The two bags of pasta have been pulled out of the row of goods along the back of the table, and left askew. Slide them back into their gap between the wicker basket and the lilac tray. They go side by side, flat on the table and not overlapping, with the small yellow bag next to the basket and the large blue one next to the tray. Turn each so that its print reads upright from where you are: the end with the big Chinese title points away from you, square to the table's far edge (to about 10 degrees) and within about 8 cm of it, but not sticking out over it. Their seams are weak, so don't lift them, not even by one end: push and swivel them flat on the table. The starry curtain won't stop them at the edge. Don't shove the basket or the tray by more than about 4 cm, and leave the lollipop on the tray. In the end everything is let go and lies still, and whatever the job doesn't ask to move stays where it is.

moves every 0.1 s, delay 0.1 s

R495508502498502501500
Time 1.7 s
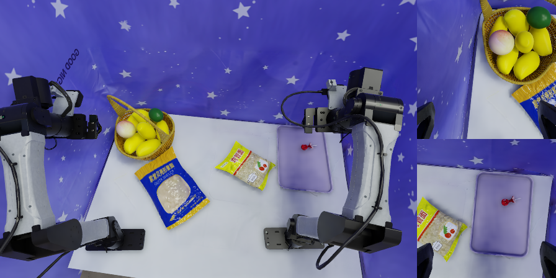C560 R580650350499588547600502499098 L402648347498587549600503500098

R491515504496504502500
R485525508494508503500
R480531511492511504500
R481531510492512504500
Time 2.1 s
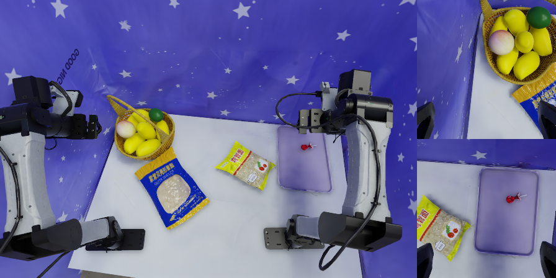C560 R577655351498591542600504497098 L402648347498587549600503500098

R482532510491514504500
R482532510492515503500
R480534511491515503500
R479536511491516503500
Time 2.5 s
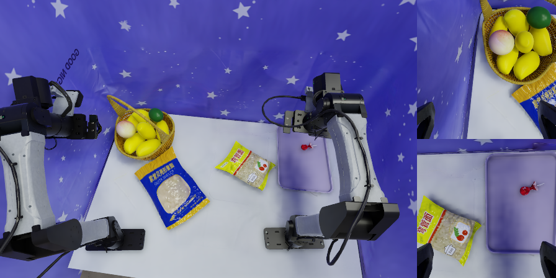C560 R570667355498594533599507487098 L402648347498587549600503500098

R479535511491516502500
R479535511491517502500
R479535511491517502500
R478536511491517501500
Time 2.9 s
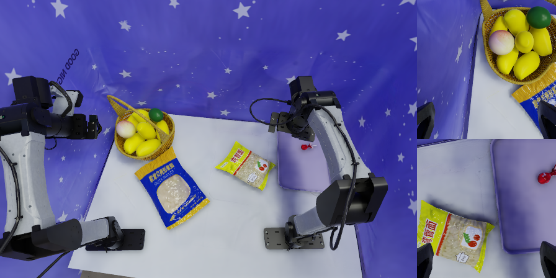C560 R563679358498598522596508474098 L402648347498587549600503500098

R478536511491516501500
R478536511491516501500
R479534510492516500500
R480530510493514500500
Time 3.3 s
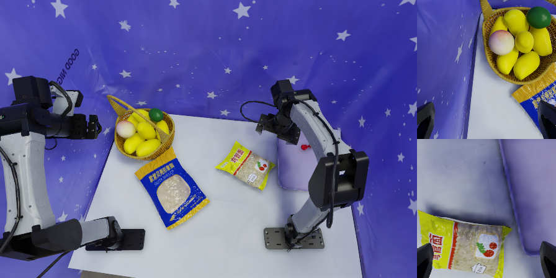C560 R555692362499599511592505461098 L402648347498587549600503500098

R483522510495512500500
R486516510497510500500
R487509512500509500500
R487505514501507501500
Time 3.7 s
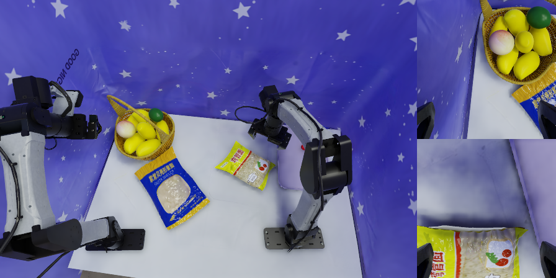C560 R551702362501600500587499451098 L402648347498587549600503500098

R488502515502506501500
R488501514502505501500
R488501513502504501500
R488501513502504501500
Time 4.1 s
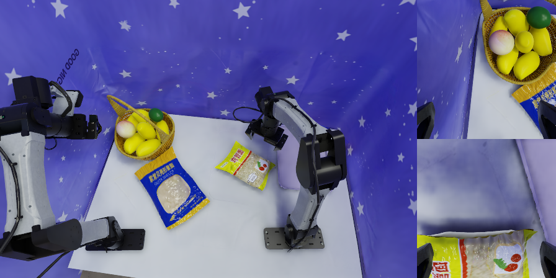C560 R550705363502600497585497447098 L402648347498587549600503500098

R488501513502504502500
R489500513503504502500
R490497512503503502500
R491495511503502502500
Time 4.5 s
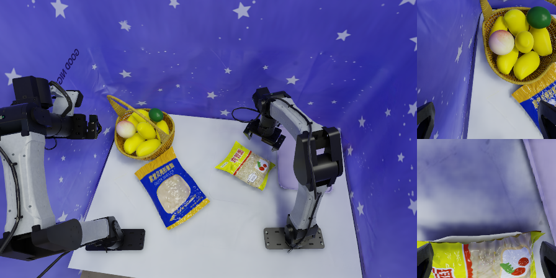C560 R548707364502600496583496444098 L402648347498587549600503500098

R492494510503501501500
R492494509503501501500
R493494509503501501500
R493495509503501501500
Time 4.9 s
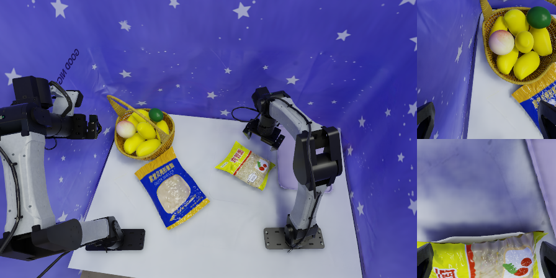C560 R548707365501600496583497444098 L402648347498587549600503500098

R495496507
R497498504
R499499502
hold
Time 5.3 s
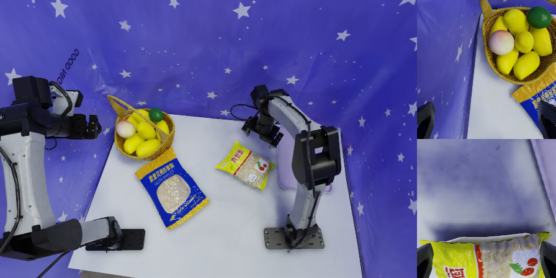C560 R547706367501600498582499443098 L402648347498587549600503500098

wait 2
R500511501
R500521501
R501534499
R503545490496499499500
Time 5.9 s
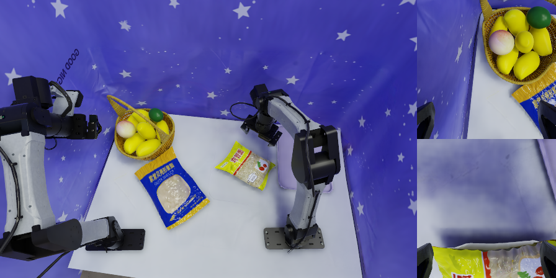C560 R546708370499600503582502443098 L402648347498587548600503500098

R502544484495499499500
R501538481495499499500
R498526480496500499500
R497518479496500499500
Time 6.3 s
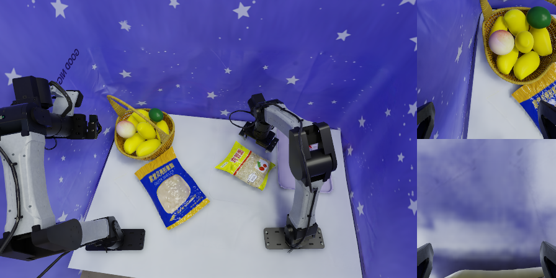C560 R545719369499600502582502443098 L402648347498587548600503500098

R495513475496500499500
R493509473497500499500
R489504470498497499500
R486500467499494499500
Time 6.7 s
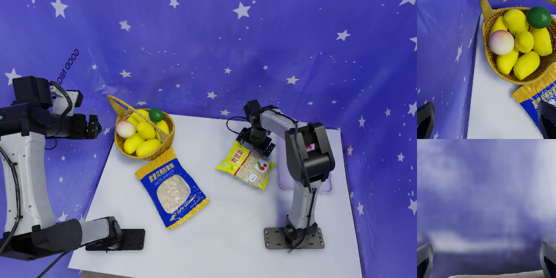C560 R542723365500600501583500444098 L402648347498587548600503500098

R481500461498489500500
R480500460497486500500
R482501458497485500500
R483501457497485501500
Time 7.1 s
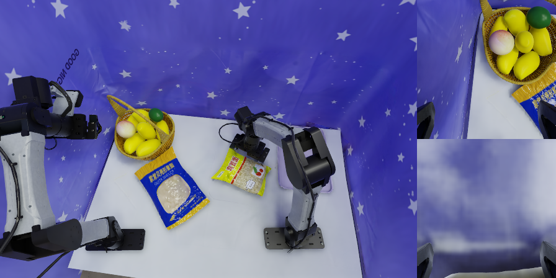C560 R535723358502600502588499453098 L402648347498587548600503500098

R486501455497486501500
R487502454497486501500
R489502453497488501500
R491502453497490500500
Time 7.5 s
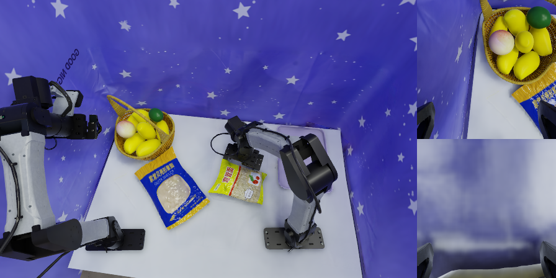C560 R529723348501600503594500465098 L402648347498587548600503500098

R494502452497493500500
R496502453497496500500
R498503452496499500500
R499503452496502500500
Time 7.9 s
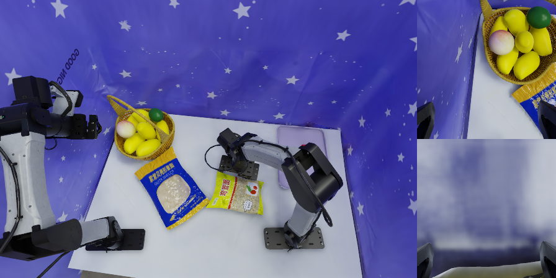C560 R524723337501600503597499474098 L402648347498587548600503500098

R499503453497504501500
R500503453497506501500
R501504452496508500500
R501504453496510500500
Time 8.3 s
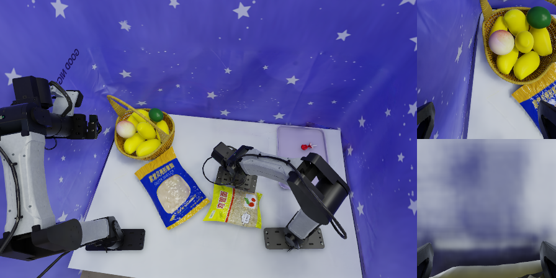C560 R521722325502600503596499473098 L402648347498587548600503500098

R501504453496512501500
R501504453496513501500
R501503453496514501500
R500504454496515501500
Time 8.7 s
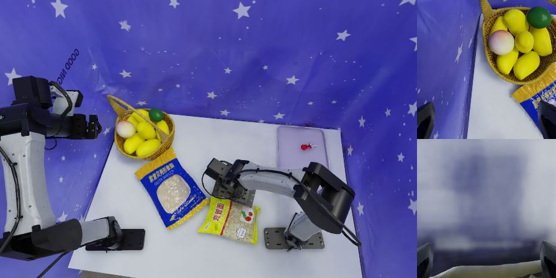C560 R518722313502600504594500467098 L402648347498587548600503500098

R500503455496517501500
R501503456495519500500
R501502458495519500500
R500502461496519500500
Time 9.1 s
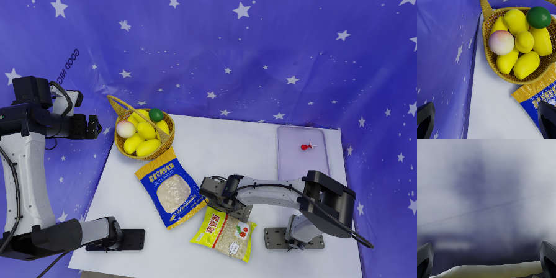C560 R514722302501600504590501456098 L402648347498587548600503500098

R502501467496517500500
R503501473496516500500
R508501486496512500500
R512501496496508500500
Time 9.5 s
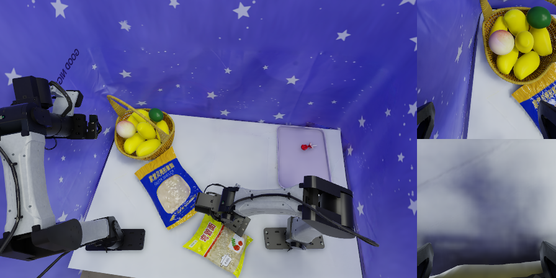C560 R511722294501600504583501444098 L402648347498587548600503500098

R517498506497504500500
R522494512497503500500
R523481514
R522470514
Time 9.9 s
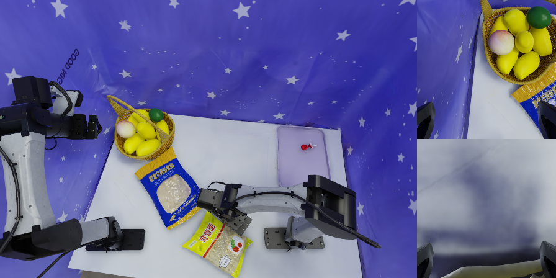C560 R514721295501600500579499439098 L402648347498587548600503500098

R514463511500497501500
R503459512502497505500
R500471509502497505500
R501484506502498504500
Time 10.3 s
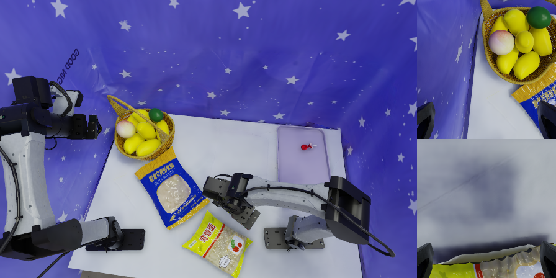C560 R519711298503600498579497439098 L402648347498587548600503500098

R503493504501498502500
R503495503
R503495503
R503495504
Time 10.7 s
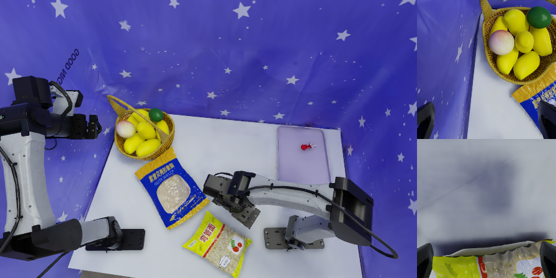C560 R518709298502600499580498440098 L402648347498587548600503500098

R502495503
R502497502
hold
hold
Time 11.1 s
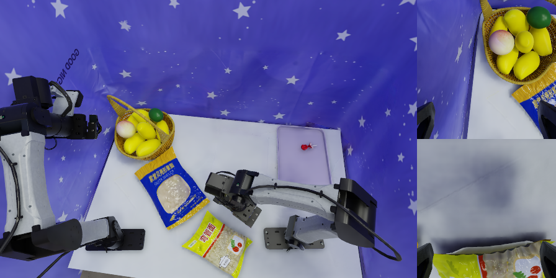C560 R519708299500600499580499440098 L402648347498587548600503500098

hold
hold
R503500495500494500500 L504506496498502501500
R504500489500487500500 L508512491497505502500
R506501485500482499500 L514522483494509504500
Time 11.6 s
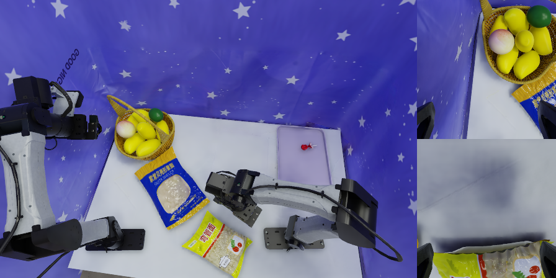C560 R519707299499600500582500442098 L402650346498588547600502499098

R508504481500479498500 L518525479494513506500
R510507483500481497500 L515520482496512507500
R512508483500481497500 L515521482496513507500
R512508483500481497500 L516524481494514507500
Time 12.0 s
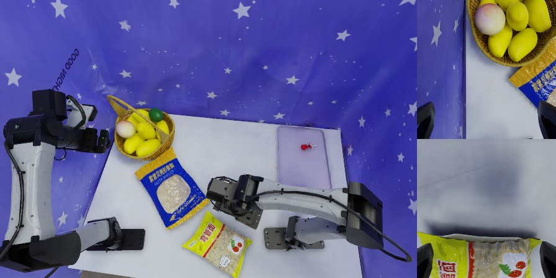C560 R519706295497600500591503458098 L408658340500592540599505489098

R512508484500482496500 L517526480494514506500
R513508484500481496500 L517527480494514506500
R513508483500480496500 L517527479494514506500
R513508484500481496500 L516525480494514506500
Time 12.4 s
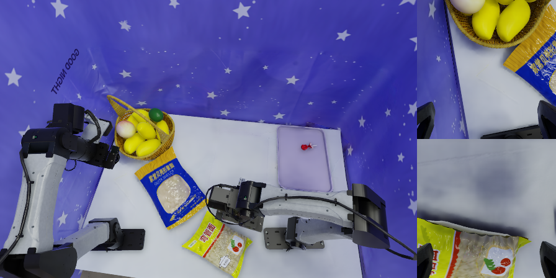C560 R520706291497600500597503475098 L413668332500595532596509474098

R512508484500481497500 L516526480494514506500
R513509484500481496500 L516528479494515505500
R513508485500482496500 L515527481494514505500
R513508485500481496500 L516527481494514504500
